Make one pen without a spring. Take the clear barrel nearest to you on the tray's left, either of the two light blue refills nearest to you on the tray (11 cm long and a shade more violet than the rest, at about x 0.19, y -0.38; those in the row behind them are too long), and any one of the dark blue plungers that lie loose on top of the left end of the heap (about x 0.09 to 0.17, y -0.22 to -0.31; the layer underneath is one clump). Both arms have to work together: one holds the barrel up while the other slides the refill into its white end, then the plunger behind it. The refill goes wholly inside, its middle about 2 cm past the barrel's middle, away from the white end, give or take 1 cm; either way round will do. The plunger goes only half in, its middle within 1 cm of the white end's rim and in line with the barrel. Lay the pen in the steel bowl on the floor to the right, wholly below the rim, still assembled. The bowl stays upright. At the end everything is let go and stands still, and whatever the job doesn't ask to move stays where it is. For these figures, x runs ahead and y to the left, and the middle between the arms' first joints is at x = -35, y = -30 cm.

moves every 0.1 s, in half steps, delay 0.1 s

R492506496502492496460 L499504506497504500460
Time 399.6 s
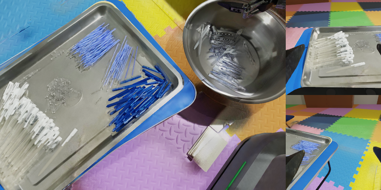C576 R549628355410525536538501593102e679637269 L447628228442528577580499560102e562641125

R482510494505484493460 L499510508494510499460
R467520491508472485460e532444595 L497520518492520499460e444452445
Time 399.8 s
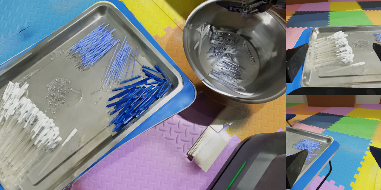C576 R548628354409526533534500594083e680635272 L447628229444528578581500558083e560640124

R456530487510462481461e533422631 L495528522487524500461e424434433
R450540484512454477473 L494544524482530500473
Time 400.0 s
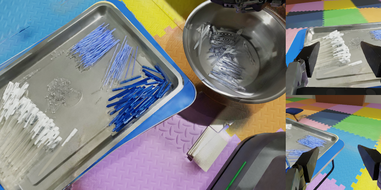C576 R544629352407530523523494597056e683630282 L447629231450530581586502552056e554635119

R450544487511452475484 L496544529480536498484
R449538488514452476500 L489544530480536498500e381424464
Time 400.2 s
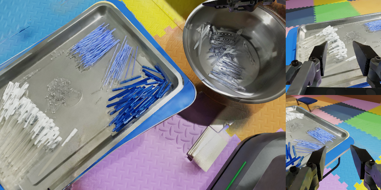C576 R538633349407536508505489599037e684622297 L447634234461536585591505541037e544629114

R448538491514452476500 L487542531480536498500e376414473
R447540489514452476500e439348655 L492548530480536498500
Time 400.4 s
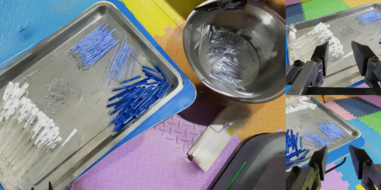C576 R533636347410544494486485598035e680612312 L447637238472542587596507528034e532621111

R454534492511460478500e432384622 L489546530480536498500
R477530504509474482500 L490528516489522499500
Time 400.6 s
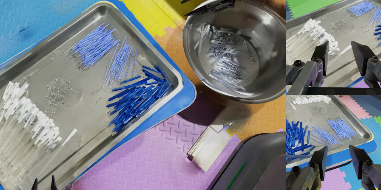C576 R527639345416551481468482593035e674600326 L447642241484548586599508514034e521613110

R466528497509468482500 L489526515487520500500
R450530490512456480500 L496536527483532498500
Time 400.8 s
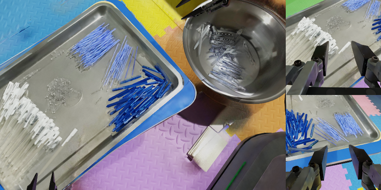C576 R525643344422557474457482589035e667599332 L446644243491551585600508505034e512606111

R433526485513450479500 L494532534484532500500e390386537
R455508499507472489500 L485532510486520502500
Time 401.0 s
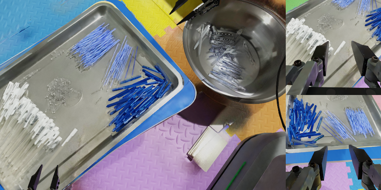C576 R521647342433565464441483579035e656607337 L446647247502555583599508493034e502597113

R459508500507474489500 L490534513484524500500
R457528492512460480500 L486532527482532500500
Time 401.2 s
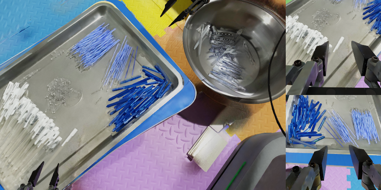C576 R516648342439568459433483572035e643612341 L446651248508561579598508484034e495595118

R438528482511450478500e343484542 L487528544483536498500
R440528490512452477500e351436543 L483526545484536500500
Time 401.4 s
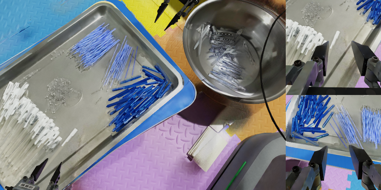C576 R511651339452574453420486559035e630612344 L446655250519566573595506471034e491605126

R445534496515454477500 L482532538484534500500
R449548495515456477500 L484546534487528500500
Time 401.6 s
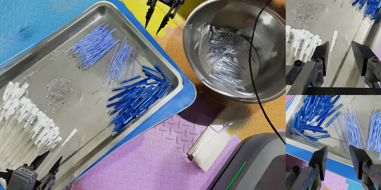C576 R505654337467579449410490543035e615605348 L446659254528570565590503458034e484612137

R453564497515456474500e341382500 L487558529489524499500e457502577
R473578505512472480500e383430488 L496558517493514498500e472490544
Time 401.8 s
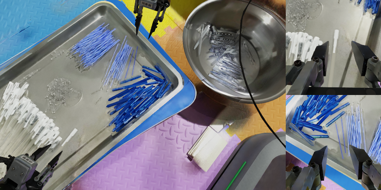C576 R500659334481583447404495526035e601595350 L445664258534573559586502448034e480614146

R487584519509490490500 L495552507494506499500
R502568514 L497538500
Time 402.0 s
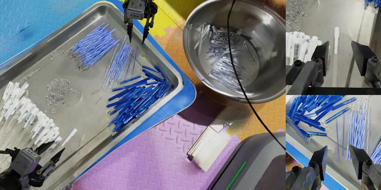C576 R496666334490586449401499517035e589589348 L444669259537574556583500445034e477613150

R501548502 L500526503
R500520503e492490499 L498514501e496488498
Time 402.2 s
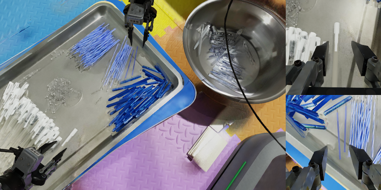C576 R497672335492586450401500517035e588591347 L444672259537575555583500444034e477614151

R501510502e493484501 L502510499e495486497
R501502504 L497502497
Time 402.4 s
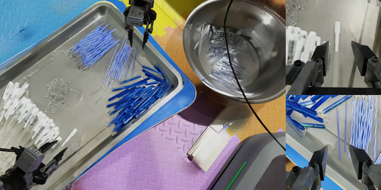C576 R497674335491586449402500517035e587590347 L444674260537575555583500444034e477613151

hold
hold
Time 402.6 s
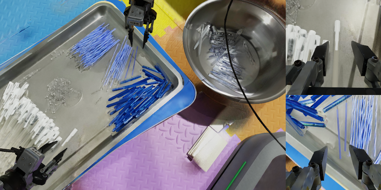C576 R497674335492586450402501517035e587589347 L444674259537575555583500444034e476612151

hold
hold
R498508494500498500477 L497512500500504500482
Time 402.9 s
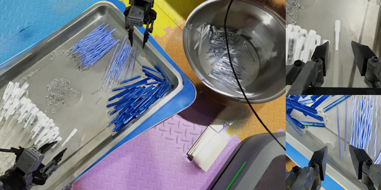C576 R497674335492586450401500517035e587589347 L444674259537575555583500444034e476612151

R495516488502498499477 L496526501500506500482
R496524483502500499483 L494536499500506500487
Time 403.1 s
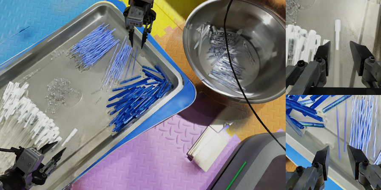C576 R496675334492586450401500517023e586590347 L444675260538575555582500443025e476613152

R497526481500500500495e492490499 L495536497500506500500e492492515
R500528482e490488498 L496526495e491484508
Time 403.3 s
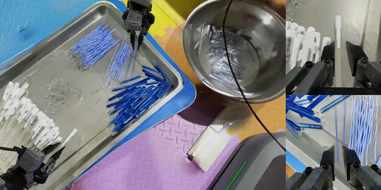C576 R495677333491586450401500517013e586590347 L444679260539574554581500441017e476613154

R502528490 L496518495
R502522493 L496506498
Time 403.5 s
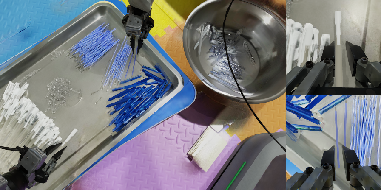C576 R495680331491586450401500517012e585589347 L443681259540574553580500440016e475612154

R502518496
R503514500 Le493482498
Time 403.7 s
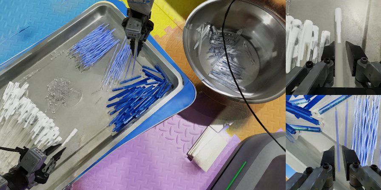C576 R495682331492586450401500516012e584589346 L443681259540575553580500440016e474611155

R501510502e490486498 Le490478498
R500506500e492484499 L499502496
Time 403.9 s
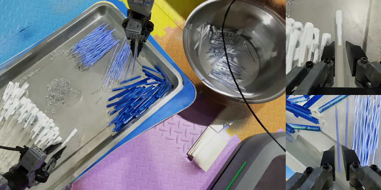C576 R495682330492586450401500517012e584589346 L443681260540574554580500440016e474611154

R503502503
R503502503
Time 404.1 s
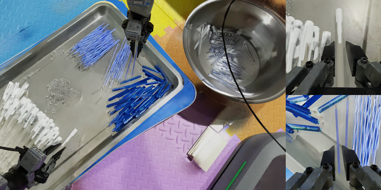C576 R495683330492586450401500516012e583588346 L443681259540575553580500440016e474610154

hold
hold
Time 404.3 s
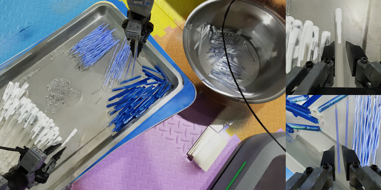C576 R495683330492586450401500516012e583588346 L443682259540575553580500440016e474610154

hold
hold
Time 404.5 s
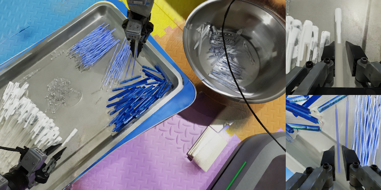C576 R495683330492586450401500516012e583588346 L443681259540575553580500440016e474609154

hold
hold
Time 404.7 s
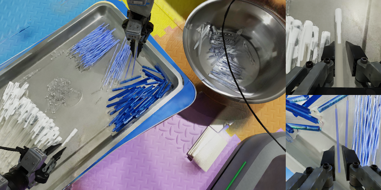C576 R495683330492586450401500516012e583588346 L443681259540575553580500440016e474609154

L500502500
hold
R500500500502500499489 L499502498500500500484
R500500500502500499489 L499502498499500498484
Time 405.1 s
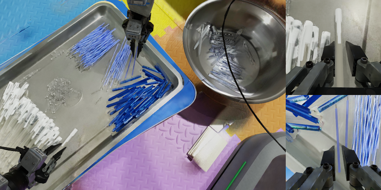C576 R495683331492586450401500517009e583588346 L443682259540575553580500440014e474609154

R499500498500500500494 L499502498499500498490
L500502500500500500490
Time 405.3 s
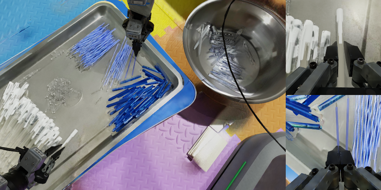C576 R495683331492587451401501517002e583588346 L443681259540575553580500440011e474609154

L501502502500500500490
hold
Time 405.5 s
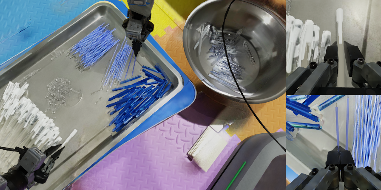C576 R495683331492587451401501517002e583588346 L443681259540575553580500440011e473609154

R499482498 L502492499
R499464498 L502482499
